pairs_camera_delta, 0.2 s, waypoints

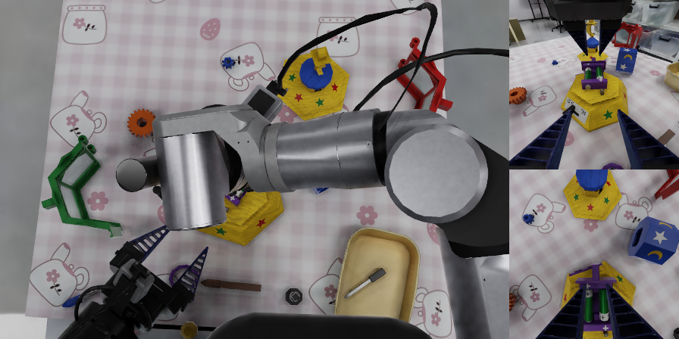R -6 -23 888, 25 -14 96, 81 58 -13, 28. L -102 106 876, 58 -69 43, 79 59 -13, 62. Camera 968, 0 -21 -98

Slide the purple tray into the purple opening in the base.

R: position x=+0 y=+0 z=+0 rotation rx=+0.0 ry=-0.1 rz=+0.1 grip=+1 | L: position x=+0 y=+0 z=+0 rotation rx=+0.0 ry=-0.1 rz=+0.0 grip=+1
